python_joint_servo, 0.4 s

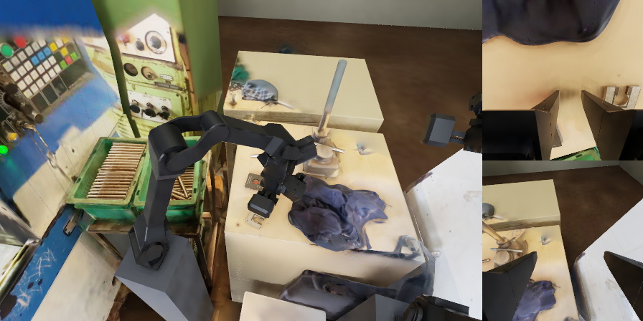R joints -1 70 74 -44 -1 0, 353 -313 277, 77 1 -64, 0 -100 0, 86. L joints -47 112 76 -55 1 55, 241 56 16, -2 0 -100, -98 20 2, 28. Camera -181 17 688, 62 19 -77, 29 -96 0
right.servo_j([-0.014, 1.218, 1.290, -0.770, -0.014, -0.008])
right.gripper.move(0.086)
left.servo_j([-0.813, 1.956, 1.330, -0.955, 0.014, 0.968])
left.gripper.move(0.028)

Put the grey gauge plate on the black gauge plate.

left.servo_j([-0.869, 1.783, 1.207, -0.991, 0.010, 0.906])
left.gripper.move(0.051)
